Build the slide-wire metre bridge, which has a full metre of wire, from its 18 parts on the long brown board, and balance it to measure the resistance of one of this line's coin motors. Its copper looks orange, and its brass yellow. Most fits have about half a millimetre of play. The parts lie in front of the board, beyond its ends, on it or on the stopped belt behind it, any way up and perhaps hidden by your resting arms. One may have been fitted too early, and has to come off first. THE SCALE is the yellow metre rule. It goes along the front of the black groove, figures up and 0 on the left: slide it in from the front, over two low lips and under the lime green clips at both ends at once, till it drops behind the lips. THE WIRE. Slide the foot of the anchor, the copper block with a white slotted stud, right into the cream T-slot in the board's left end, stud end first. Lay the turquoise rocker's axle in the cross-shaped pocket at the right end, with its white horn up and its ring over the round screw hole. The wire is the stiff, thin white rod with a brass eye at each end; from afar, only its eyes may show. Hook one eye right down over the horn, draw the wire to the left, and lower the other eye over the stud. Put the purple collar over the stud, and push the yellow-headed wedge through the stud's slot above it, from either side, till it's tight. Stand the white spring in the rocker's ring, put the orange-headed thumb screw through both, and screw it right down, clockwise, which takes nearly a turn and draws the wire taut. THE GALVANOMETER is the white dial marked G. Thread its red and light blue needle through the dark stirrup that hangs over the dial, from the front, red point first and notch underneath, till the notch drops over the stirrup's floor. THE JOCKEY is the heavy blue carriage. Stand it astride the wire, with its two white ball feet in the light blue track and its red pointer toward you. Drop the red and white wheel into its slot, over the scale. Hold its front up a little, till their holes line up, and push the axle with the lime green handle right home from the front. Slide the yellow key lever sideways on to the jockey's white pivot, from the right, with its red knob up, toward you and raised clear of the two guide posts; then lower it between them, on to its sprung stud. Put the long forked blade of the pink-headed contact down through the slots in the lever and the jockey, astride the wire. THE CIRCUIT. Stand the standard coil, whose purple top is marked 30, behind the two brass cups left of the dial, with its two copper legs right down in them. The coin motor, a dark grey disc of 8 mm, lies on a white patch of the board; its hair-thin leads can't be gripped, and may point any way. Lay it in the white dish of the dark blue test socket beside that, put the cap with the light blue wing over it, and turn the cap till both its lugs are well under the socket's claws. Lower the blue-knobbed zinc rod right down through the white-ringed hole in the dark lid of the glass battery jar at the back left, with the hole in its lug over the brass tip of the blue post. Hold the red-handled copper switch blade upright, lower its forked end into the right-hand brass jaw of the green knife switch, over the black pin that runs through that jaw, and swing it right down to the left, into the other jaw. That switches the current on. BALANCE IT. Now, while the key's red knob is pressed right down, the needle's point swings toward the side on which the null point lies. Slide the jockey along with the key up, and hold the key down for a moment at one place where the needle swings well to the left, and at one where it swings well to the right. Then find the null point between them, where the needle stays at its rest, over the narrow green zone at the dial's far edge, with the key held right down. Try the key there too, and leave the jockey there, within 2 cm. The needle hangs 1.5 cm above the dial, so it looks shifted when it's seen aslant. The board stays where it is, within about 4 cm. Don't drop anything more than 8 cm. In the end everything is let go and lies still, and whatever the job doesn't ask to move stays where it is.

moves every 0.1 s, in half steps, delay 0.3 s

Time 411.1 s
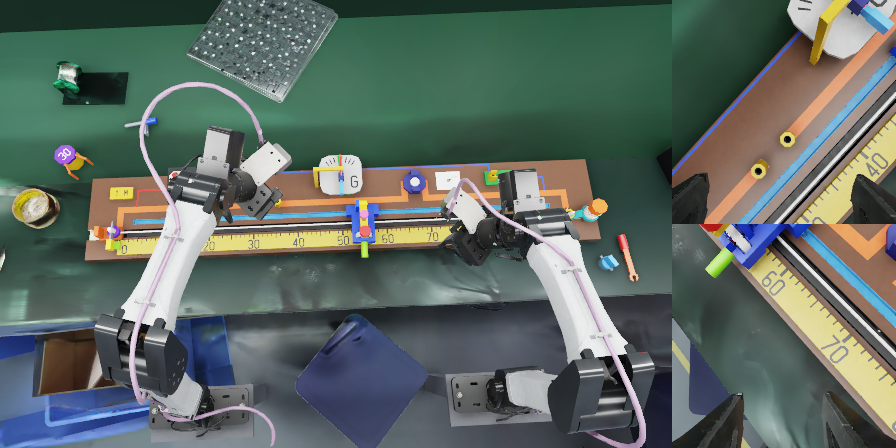C575 R557736308448585512561526575038 L465729334531588536571503430066

L408498524507458506500
L405500521507458506500
L405500521509458505500
L408498520509458505500
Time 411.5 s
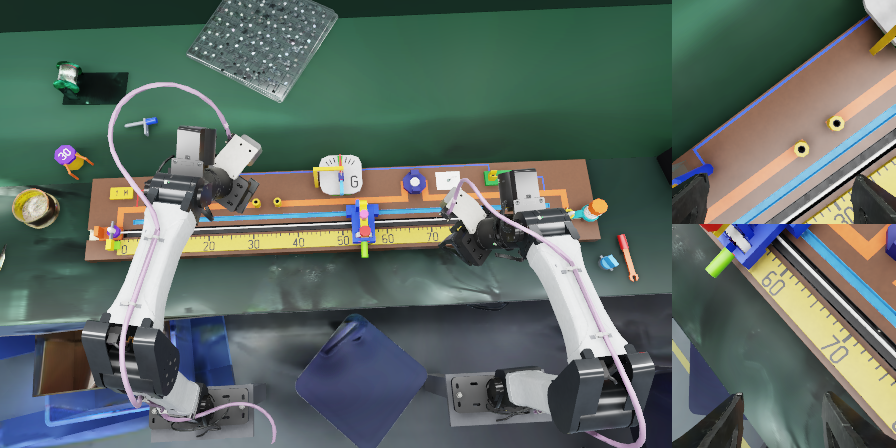C575 R557736308448585512561526575038 L452729337523588542583504445066

L405496521509458505500
L403496522509456505500
L407496521509458505500
L403498522509456505500
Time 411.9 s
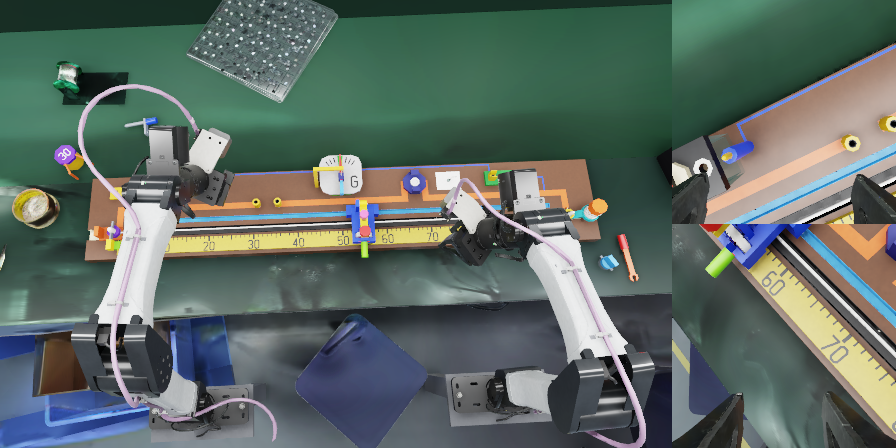C575 R557736308448585512561526575038 L439729340515587547592505461066

L402500525509456505500
L406502525509458505500
L402504529509456505500
L399506533509456505500
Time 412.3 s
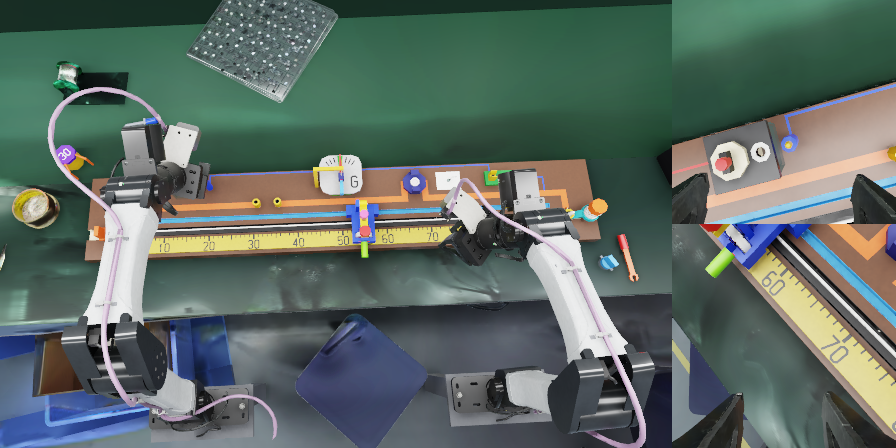C575 R557736308448585512561526575038 L426728342506585552597506478066

L405508532509458505500
L401508532509456505500
L398506531509456505500
L402504531509458505500
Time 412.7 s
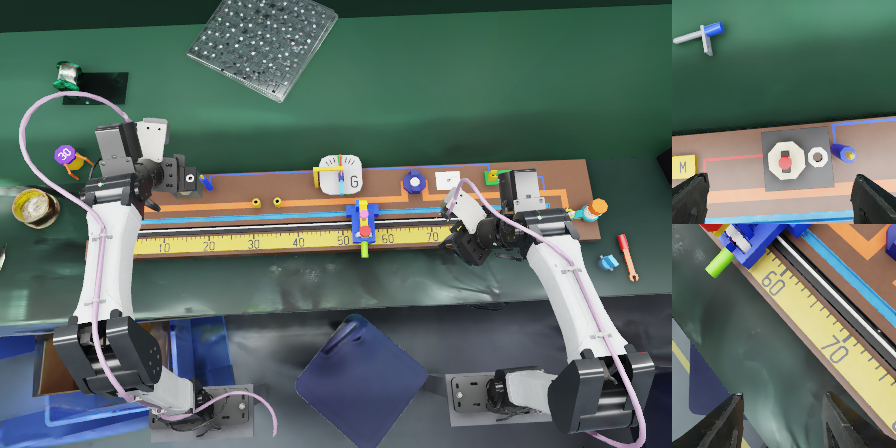C575 R557736308448585512561526575038 L413727344497583555600506496066

L398508531509456505500
L396510527509454505500
L403512527509456505500
L398518527511456504500
